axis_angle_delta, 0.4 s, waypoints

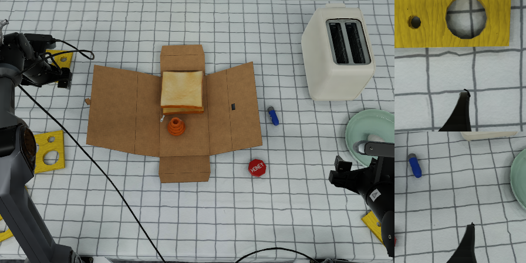R 216 -317 190, 70 -7 -71, -9 -100 0, 65. L 479 406 62, 19 1 -98, -6 -100 -2, 72. Camera -2 7 857, 39 1 -92, 1 -100 0

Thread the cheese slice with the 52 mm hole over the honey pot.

right position: 0.1 0.0 0.2; rotation: -0.43 -0.90 0.00 0.8; gripper: 6.6
left position: 3.7 0.3 1.0; rotation: -0.08 -0.99 0.07 4.9; gripper: 4.3
